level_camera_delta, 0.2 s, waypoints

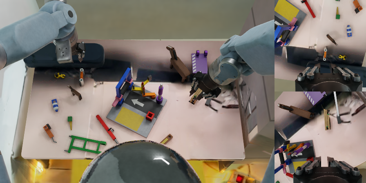R 182 1029 477, -26 96 6, 75 24 -62, 17. L -207 1025 610, 1 99 17, -99 3 -10, 25. Camera 1215, 0 90 43, 100 0 0

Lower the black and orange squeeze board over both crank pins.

R500500500500501500501 L492571497500501500501
